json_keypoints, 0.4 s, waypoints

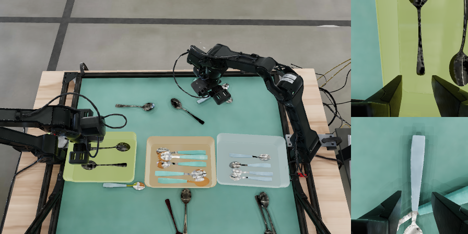R 268 -139 41, 0 0 -100, 86 50 0, 29. L 36 319 101, 12 -2 -99, -99 0 -12, 30. Camera -290 -16 1016, 42 2 -91, 0 -100 -2
{"right": {"points": [267.9, -138.2, 161.2, 246.6, -151.1, 41.2, 289.2, -126.3, 41.2]}, "left": {"points": [20.6, 321.0, 220.4, 10.9, 319.2, 98.3, 60.2, 319.1, 104.5]}}

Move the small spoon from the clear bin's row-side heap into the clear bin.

{"right": {"points": [268.4, -136.3, 132.6, 246.5, -149.3, 12.7, 290.3, -124.3, 12.6]}, "left": {"points": [20.7, 321.1, 220.5, 10.5, 319.1, 98.3, 60.5, 319.1, 104.5]}}
